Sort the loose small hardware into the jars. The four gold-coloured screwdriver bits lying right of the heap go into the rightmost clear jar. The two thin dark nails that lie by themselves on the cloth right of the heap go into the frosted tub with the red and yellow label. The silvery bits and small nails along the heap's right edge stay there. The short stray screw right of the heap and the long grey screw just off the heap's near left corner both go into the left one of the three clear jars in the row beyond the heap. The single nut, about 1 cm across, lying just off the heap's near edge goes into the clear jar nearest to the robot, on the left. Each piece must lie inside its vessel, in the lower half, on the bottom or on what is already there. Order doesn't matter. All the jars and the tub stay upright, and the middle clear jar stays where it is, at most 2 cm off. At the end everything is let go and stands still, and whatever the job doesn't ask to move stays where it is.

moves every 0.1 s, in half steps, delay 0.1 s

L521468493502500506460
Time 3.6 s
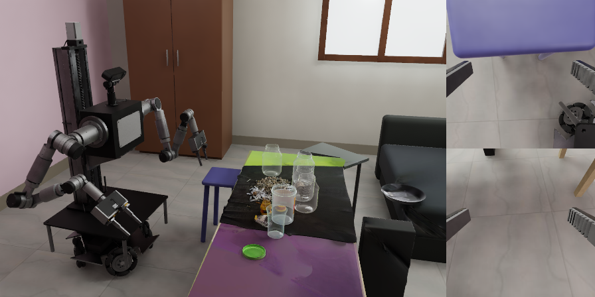C520 R407733619574563478471501404093e284710641 L472731808526596495472503404092e425716808 E500532

L543436482501500510460
L550424480501500510460
L552422479501500510460
L552422479501502510460
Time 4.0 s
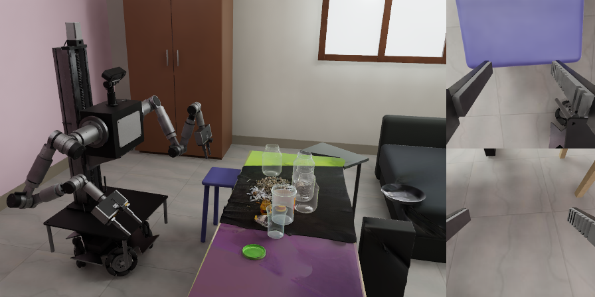C520 R407733619574563478471501404093e284710641 L480719806519598497471502404048e439705803 E500532

L552420479501502510473
L550420480502500512486
L548422479502500512495
L548420480501500510500
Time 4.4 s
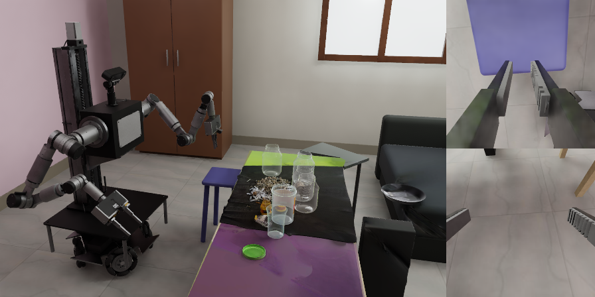C520 R407733619574564478471501404093e284710641 L491703802510599498470502405017e452686796 E500532

L548422480501502510500
L548424480502502512500e531394486
L548420480501500510500e526384490
L525454488
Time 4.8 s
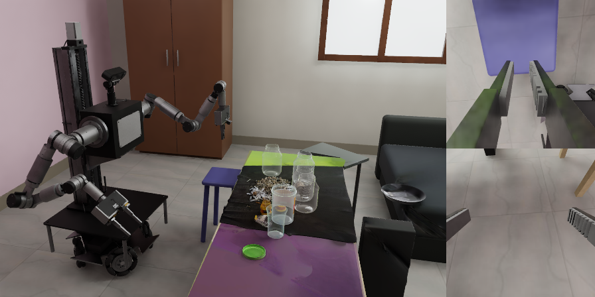C520 R407733619574564478471501404093e284710641 L502687798502600500470500405015e460666794 E500532

L502486493
L497498497
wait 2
Le490486474
Le478474450
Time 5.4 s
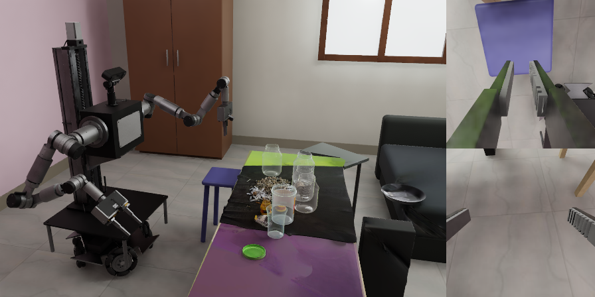C520 R407733619574564478471501404093e284710641 L504683797501600499470500405015e461658792 E500532

Le475468449
Le472462452
L498502494e467454448
L497500490499508503500e464442446
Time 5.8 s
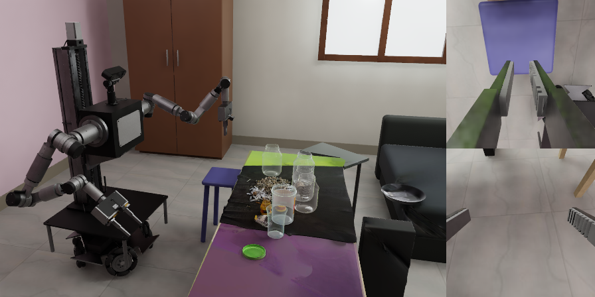C520 R407733619574563478471501404093e283707642 L505683798502600500473500404015e457653785 E500532

L493502492501508504500e462442447
R498506501 L493508498503504503500e463444451
R498512501 L494514500e462448453
R497516503 L492518501e463450457
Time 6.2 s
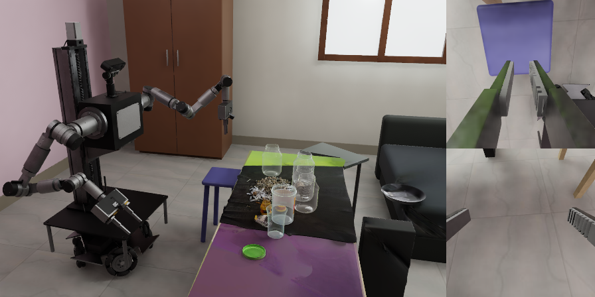C520 R407730619574563478471501404093e280696644 L505681797501600499471499404015e452643778 E500532

R497518503 L492520502e467450462
R496520501 L492522502e468450466
R498520501 L492522502e469450468
R497520503 L494520502e473450473
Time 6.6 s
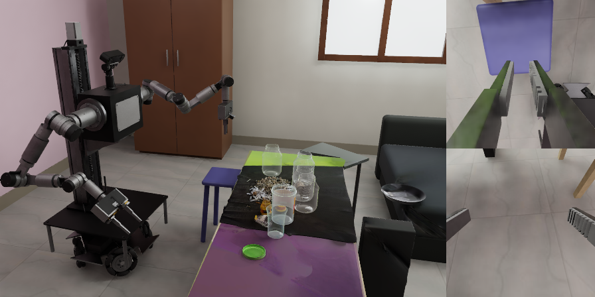C520 R407730619574563478471501404093e279685645 L505681797501600499471500404015e448633773 E500532

R497520503 L494520502e476450476
R499520503 L494522502e476450478
R498520501 L496522499e479450481
R496518501 L496520499e482450483
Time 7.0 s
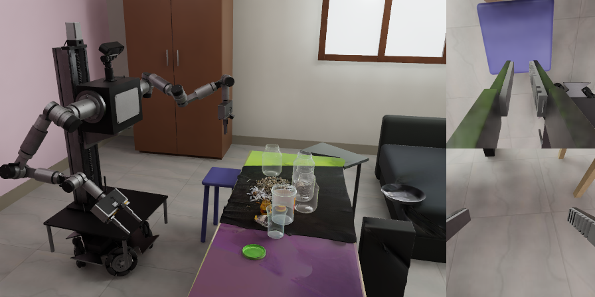C520 R407730619574564478471501404093e279675646 L505681797501600500471500404015e445623769 E500532

R497518503 L496520501e483450486
R499520503 L496522499e486450488
R498520501 L497520499e488450489
R498520501 L497520499e491450492
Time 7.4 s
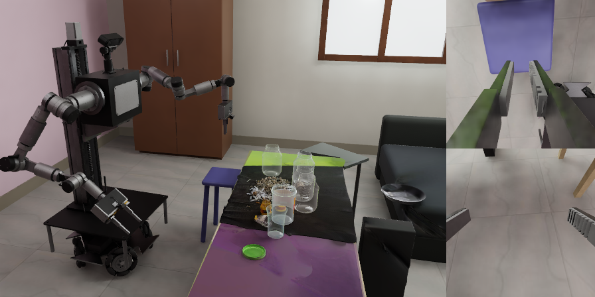C520 R407730619574564478470501404093e280666646 L504681797500600500471500404015e443613768 E500532

R498518501 L497520499e492450494
R498518501 L497520499e494450495
R498520501 L497520499e497450497
R498520501 L497520499e497452499
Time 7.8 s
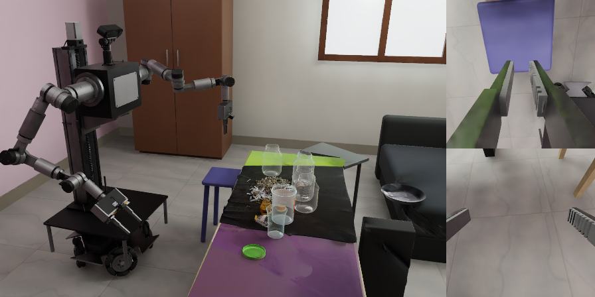C520 R407730619574564478470502405093e282657645 L504681797500600500471500404015e442604767 E500532

R498520501 L499518498e500450500
R498520501 L499520498e503450501
R497520499 L499520498e503450503
R497518499 L499518496e506450505
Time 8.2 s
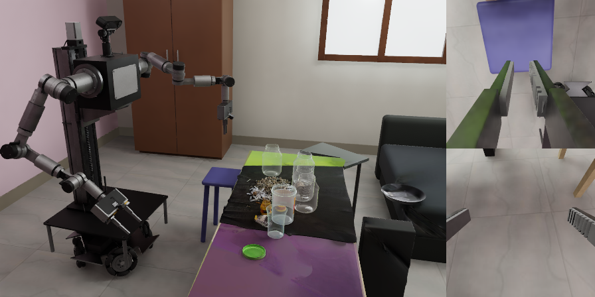C520 R406731619574564478471501404093e285650643 L504681797500600500470500405015e442594767 E500532

R497518499 L499518496e506450506
R500518500 L499520498e509450510
R499516498 L499518498
R497518499 L501516496
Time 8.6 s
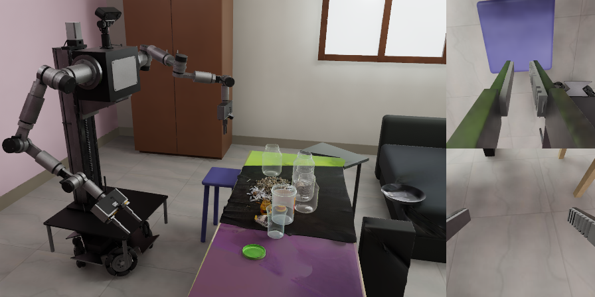C520 R407730619574564478471501404093e288643641 L504681798500600500470500405015e443585768 E500532

R497524499 L501522496
R498520501 L499520498
R500514500 L499514498
R500508500 L499508498
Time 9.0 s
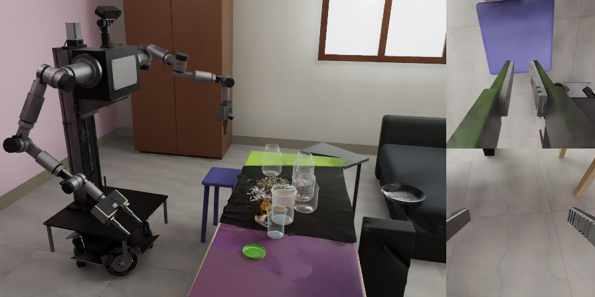C520 R406732619574564478471501404093e289643641 L504682797500600500470500405015e443584768 E500532

hold
hold
hold
L496504508500498500500e501504502
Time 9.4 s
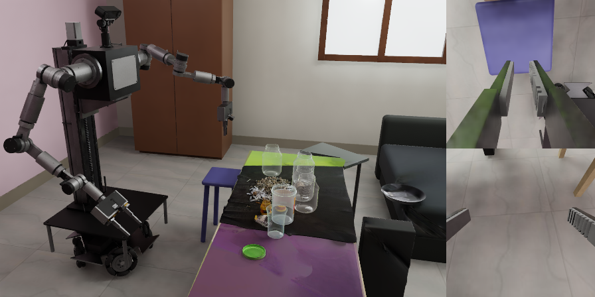C520 R406733619574564478471501404093e290643641 L504683797500600500470500405015e444585769 E500532

L484516530501488502500e502518506
L469532560502476506500e504538513
L454542586504466507500e502558520
L440548609509456508500e498576526
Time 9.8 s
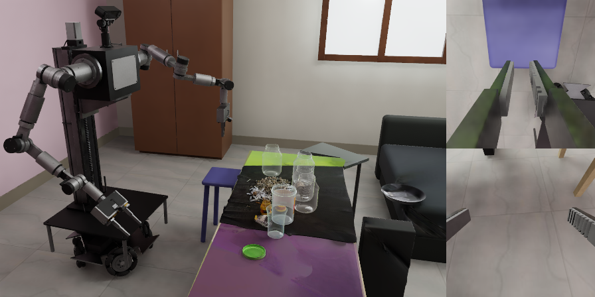C520 R406733619574564478471501404093e290643641 L499688806498600501483500402015e444591771 E500532

L434546622510450505500e493588532
L432540631510448499500e485598538
L432532637513450494500e473608546
L437520633513454489500e461614554
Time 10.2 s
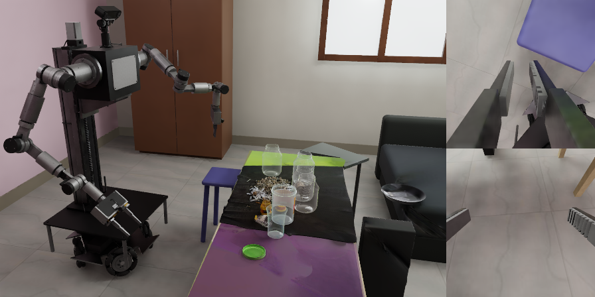C520 R406733619574564478470501404093e290643641 L486696833495600507520507402015e441610778 E500532

L450504621514462485500e448610561
L456496606515470482500e435608565
L469482581512480479500e425598568
L475478554510494478500e416588571
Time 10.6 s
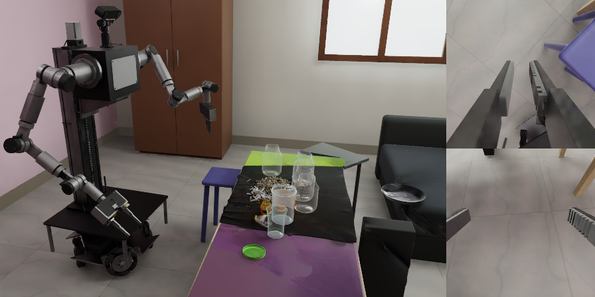C520 R406733619574564478470501404093e290643641 L477696857505598517547512413015e430633791 E500532

L477478528506504479500e407578571
L473480502501510485500e405564572
L473482475498518488500e407550571
L465490457496524493500e411536564
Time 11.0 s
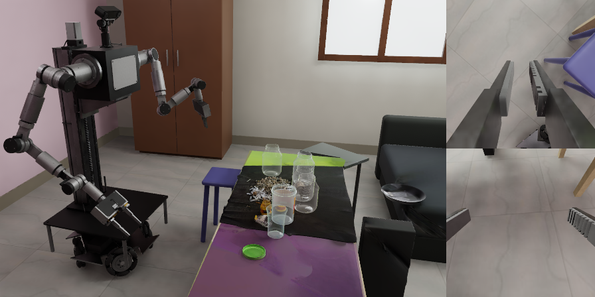C520 R406733619574564478471501404093e290643641 L472690860522596518544507410015e409649808 E500532

L456500449493524498500e418526558
L455500449492522501500e430516550
L458500453490520503500e446510540
L465502463493516504500e459504530
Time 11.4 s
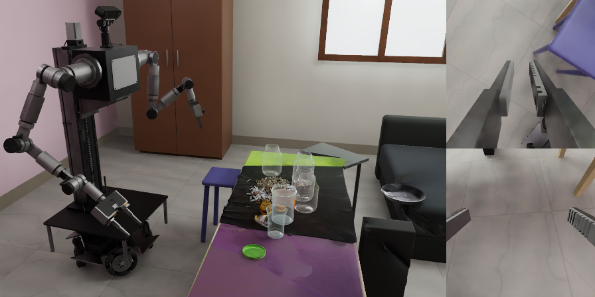C520 R406733619574564478471501404093e290643641 L465689850526596510530502405015e395654817 E500532

L478502478497510503500e474502519
L491500492e489500506
hold
hold
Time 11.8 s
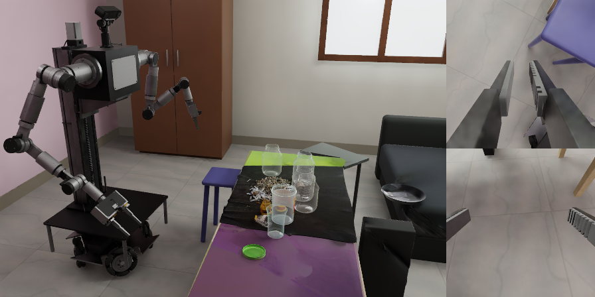C520 R406733619574564478471501404093e290643641 L461689846525597506524500403015e390654821 E500532

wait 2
B505498494
B509497488
B514495484
B517494482
B518494481
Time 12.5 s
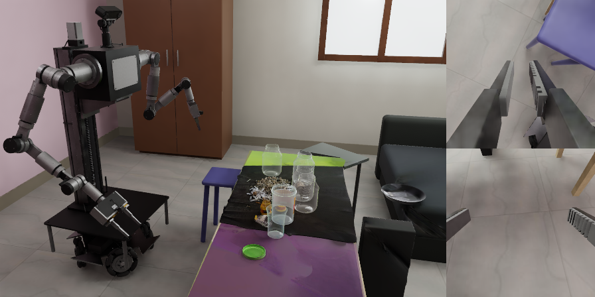C520 R406733617573564476469501405093e290643640 L464689842525597505522500403015e393654819 E500532

B518494481
B518494481
B518493482
B517493482
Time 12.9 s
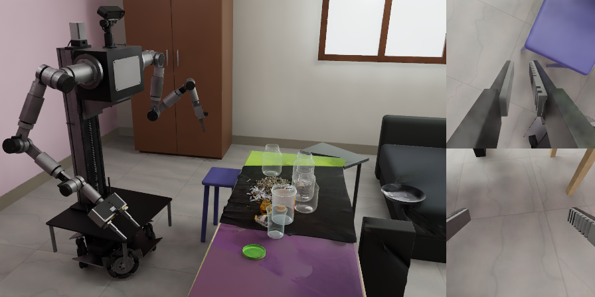C520 R405733611573564474465501406093e290643639 L472689835525597504519500402015e400654814 E500532

B517493482
B517494481
B518494481
B518494481
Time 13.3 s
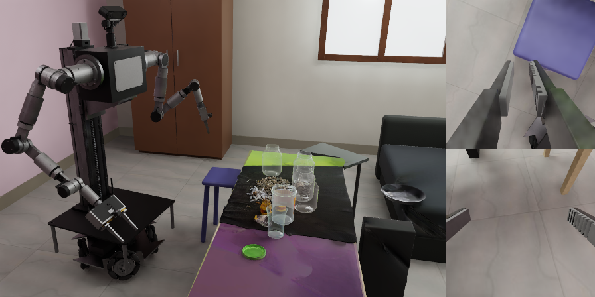C520 R404733606572564471462501408093e290643638 L479689827525597503515500401015e406654809 E500532

B518494481
B518494482
B518494481
B518494481
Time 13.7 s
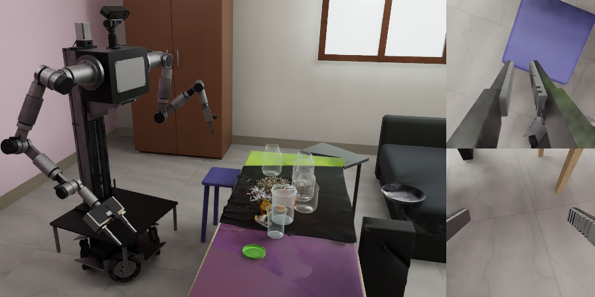C520 R403733600570564468458501409093e290643637 L487689818525597503511500401015e413654803 E500532

B518493481
B517493481
B517493482
B517494481
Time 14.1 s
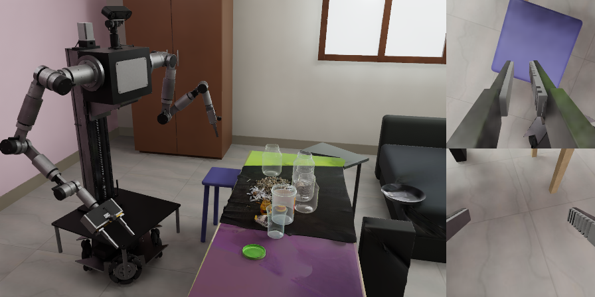C520 R402733595569564466455501411093e290643636 L493689810525597502508500400015e419654797 E500532

B518494481
B518494481
B518494481
B518494481
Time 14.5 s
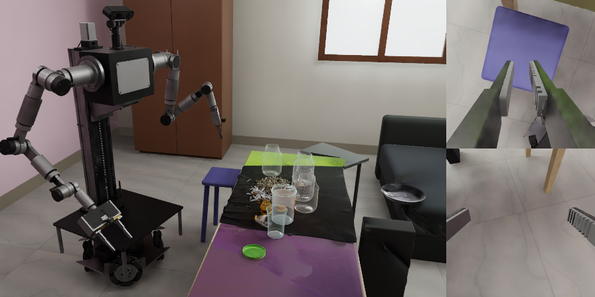C520 R400733590568564463452501412093e290643635 L500689801525597501504500400015e425654791 E500532

B518494482
B518494482
B518494481
B518494481
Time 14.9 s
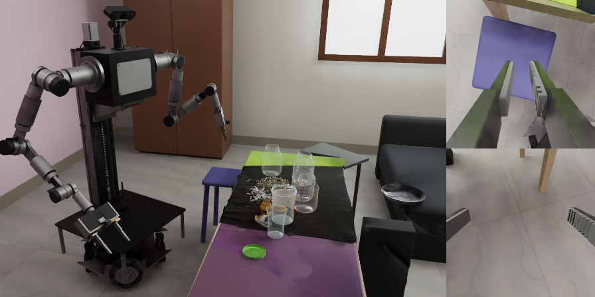C520 R398733585566564461449501414093e290643634 L506689792525597500500500400015e431654785 E500532

B518494481
B517494481
B517494482
B517494482
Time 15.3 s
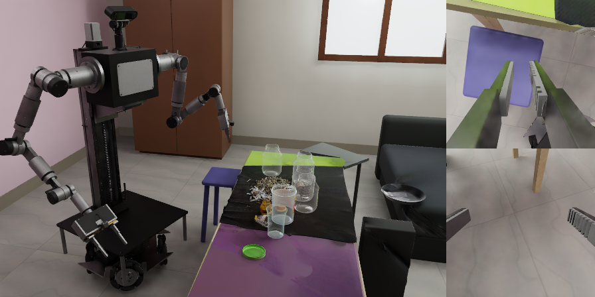C520 R396733580565564458445501416093e290643633 L512689783525597499496500400015e436654779 E500532

B518494481
B518494481
B518494481
B518494481
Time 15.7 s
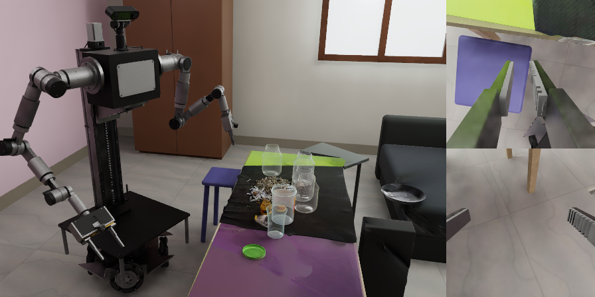C520 R394733575563564456442501418093e290643632 L517689773525597498493500400015e442654772 E500532

B518494482
B518494482
B518494482
B518494481
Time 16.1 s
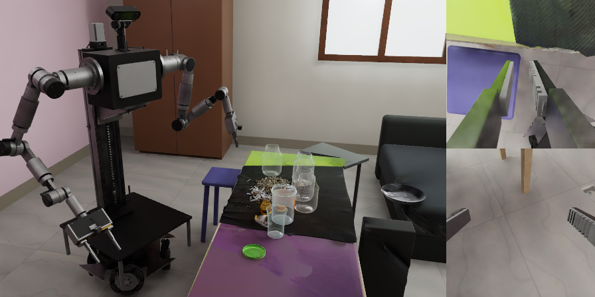C520 R392733570562564454439501421093e290643631 L522689764525597497489500401015e447654765 E500532

B518494481
B518494481
B517494481
B517494481
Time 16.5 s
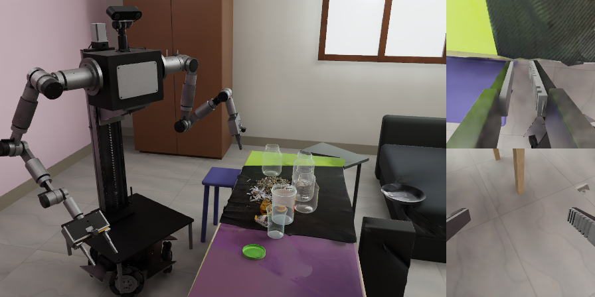C520 R390733565560564451436501423093e290643630 L527689754525597496485500401015e451654758 E500532

B517494481
B518494482
B518494481
B518494482
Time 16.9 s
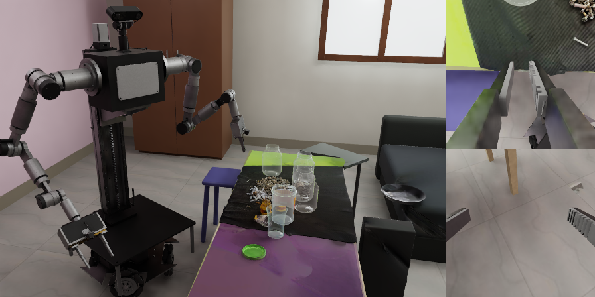C520 R386733560558564449433501426093e290643628 L531689743525597495481500402015e456654750 E500532

B518494481
B518494481
B518494481
B518494481
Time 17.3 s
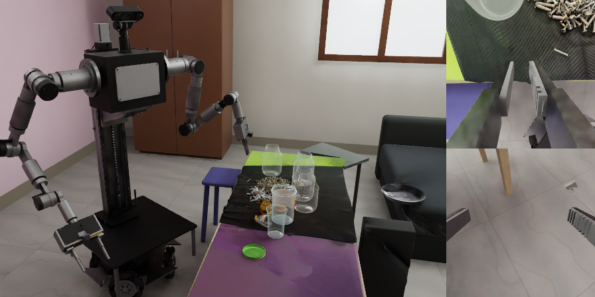C520 R384733555556564447431501428093e289643627 L535689734524597494478500402015e460654744 E500532

B518494481
B518495482
B517495482
B517495482
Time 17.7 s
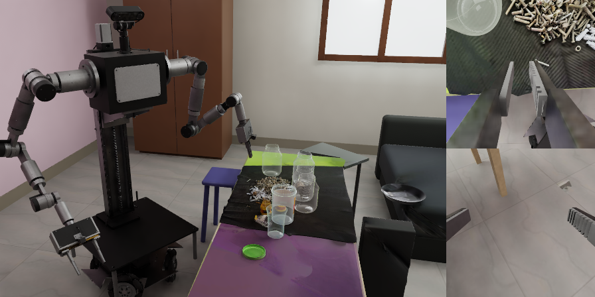C520 R381733550554564445428501431093e289643626 L539689722524597493474500403015e464654735 E500532

B517494482
B518494481
B518494481
B518494481
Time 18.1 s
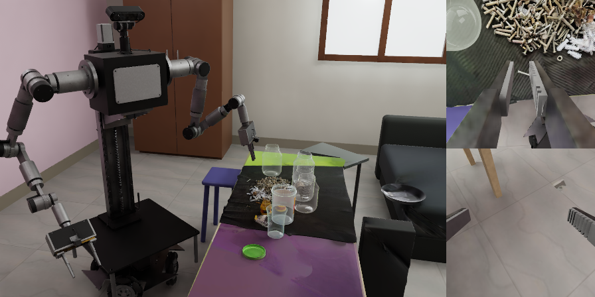C520 R378733547552564443426501433093e289643625 L541689713524597492471500404015e468654729 E500532

B518494481
B518494481
B518494481
B518494481
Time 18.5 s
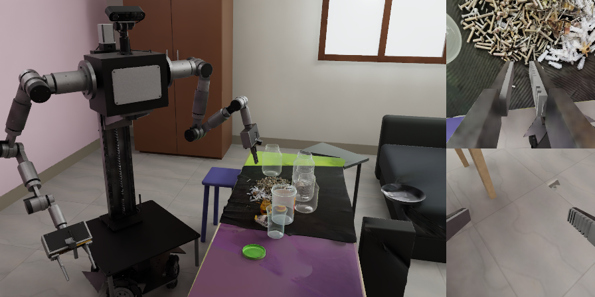C520 R374733542549564441423501436093e288643624 L544689701524597491467500406015e471654720 E500532

B518495481
B518495482
B518495482
B518494482
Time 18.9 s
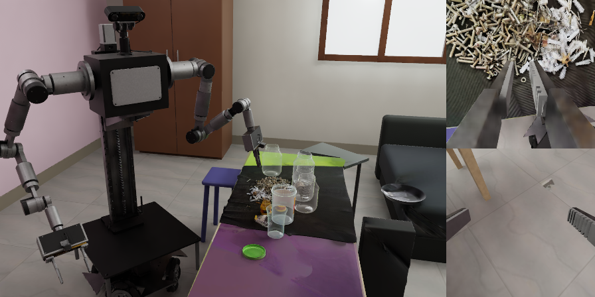C520 R371733538548564439421501439093e288643623 L546689692523597491464500407015e474654713 E500532

B517494481
B517494481
B517494481
B518495481
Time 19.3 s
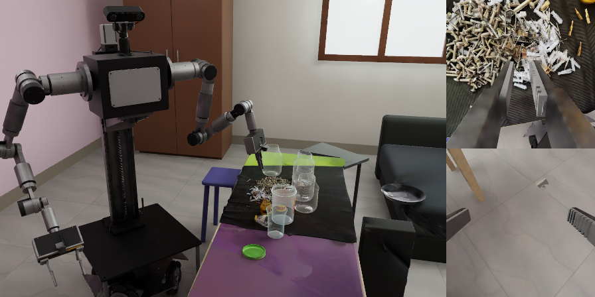C520 R367733534545564438419501442093e288643622 L548689681523597490460500408015e477654705 E500532

B518495481
B518495481
B518494482
B518494482
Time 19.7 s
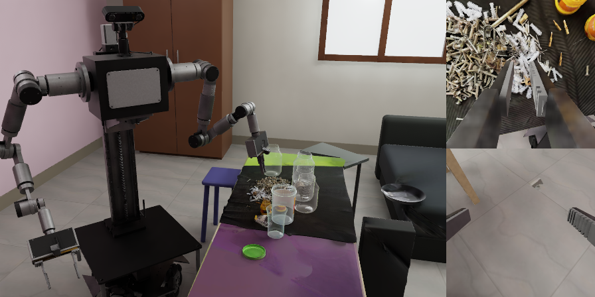C520 R363733530543564436416501445093e287643621 L550689669523597489456500410015e480654696 E500532

B518494481
B518494481
B513496487
B508498492
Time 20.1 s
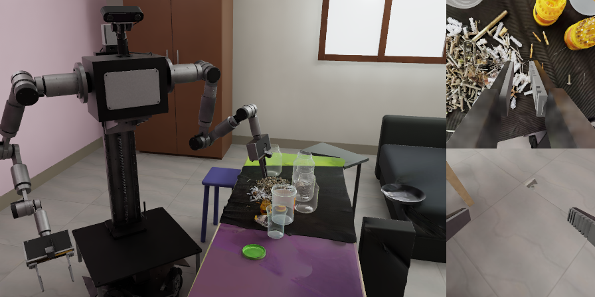C520 R359733527540564434414501448093e287643620 L551689660522597488453500411015e481654689 E500532

hold
hold
hold
hold
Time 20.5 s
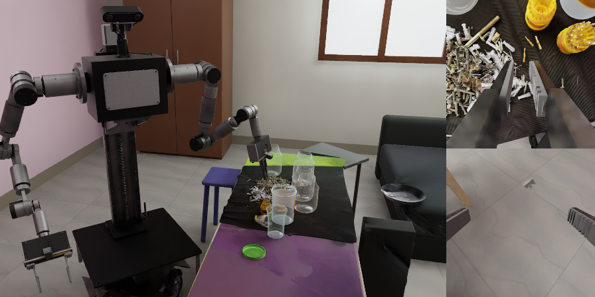C520 R358733526540564434414501449093e286643620 L551689657522597488453500412015e482654687 E500532

L501510498502502501500e502500501
L503538490507506508500e513500501
L504570486511510518500e529500498
L503590490513512521500e535498499
L500588496513512521500e537498500
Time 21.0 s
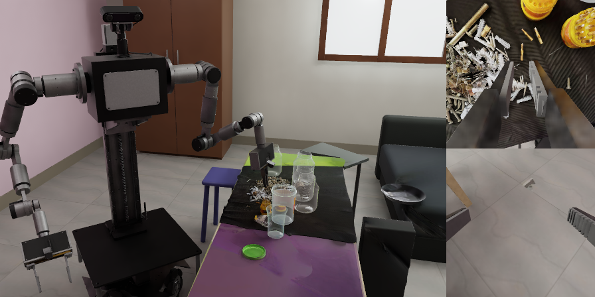C520 R358733526540564434414501449093e286643620 L551701655512599493448500415015e485654687 E500532

L497576501512508519500e535498499
L496546502507504511500e522498499
L499516502e510498499
hold
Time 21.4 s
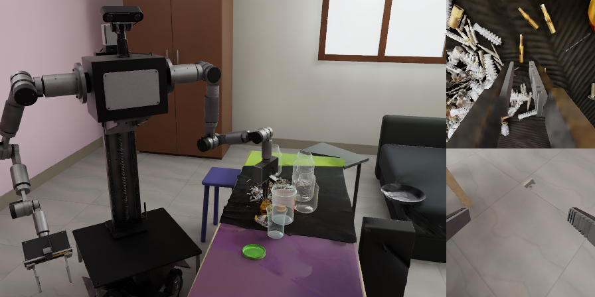C520 R358733526540564434414501449093e286643620 L551714656501600500444500417015e491654687 E500532

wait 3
L501500498
L501502498
L503502499500498500500
L503504499
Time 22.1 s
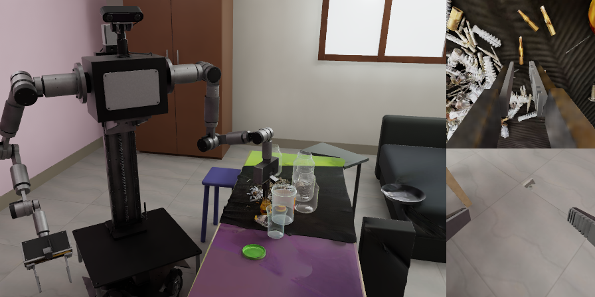C520 R358733526540564434414501449093e286643620 L551715655501600500444500417015e491654687 E500532

L503504499
L504502498500498500500
L503502499
L503504499500498500500
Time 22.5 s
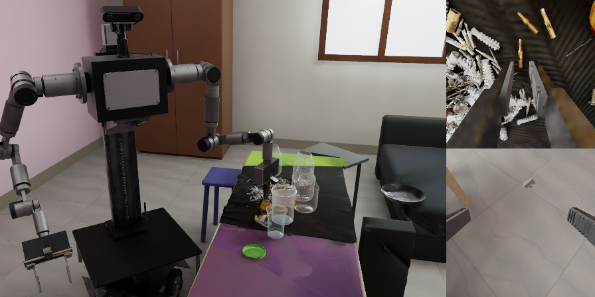C520 R358733526540564434414501449093e286643620 L551715655501600500444500417015e491654687 E500532

L503504499
L504502498500498500500
L504502498
L503504499500498500500
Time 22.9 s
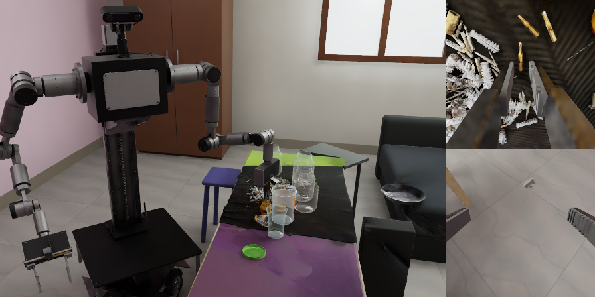C520 R358733526540564434414501449093e286643620 L552716655500600500445500416015e492654686 E500532

L501504498
L501502498500498500500
L503502499
L503502499
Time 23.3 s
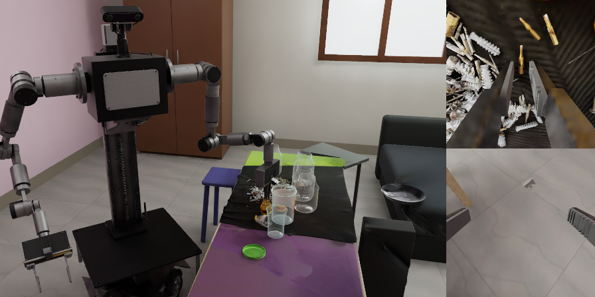C520 R358733526540564434414501449093e286643620 L552717654501600500446500416015e492654686 E500532

L501504498
L501504498
L500504500
L500504500
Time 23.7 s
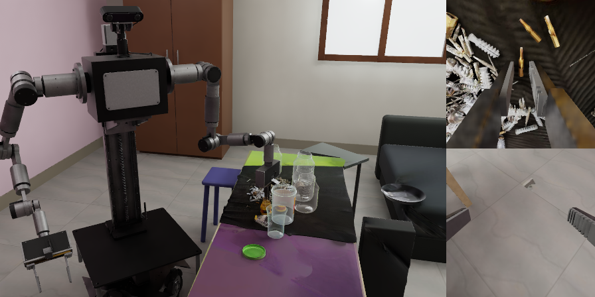C520 R358733526540564434414501449093e286643620 L553718654501600500446500416015e492654686 E500532

L500504500
L500504500
L500504500
L500504500
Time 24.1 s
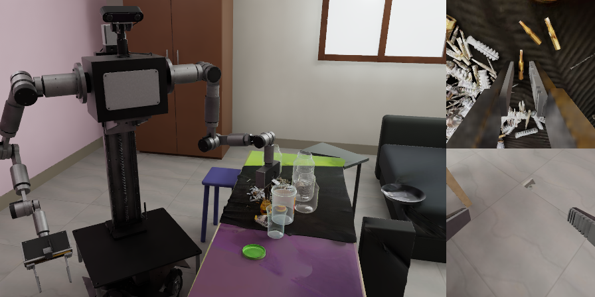C520 R358733526540564434414501449093e286643620 L553719654501600499446500416015e492654686 E500532

L500504500
L500504500
L500500500
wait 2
L500498500
L498496499
hold
L499498502500500500485
